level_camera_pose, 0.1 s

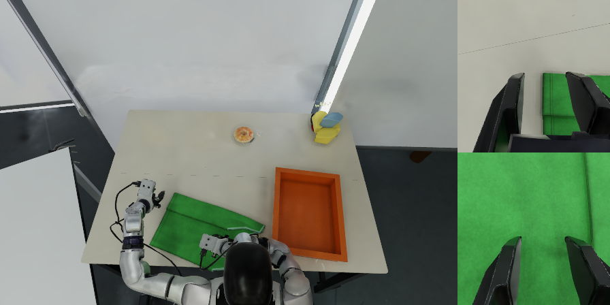R -64 1076 291, -51 76 41, 34 -26 90, 36. L -273 973 457, 26 58 77, 95 -2 -30, 35. Camera 1122, 0 84 55, 100 0 0
R484769323449576541534474590036 L432743364526558577595498470035

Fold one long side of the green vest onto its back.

R479767315439573532532485594036 L430742365524558578596499471036
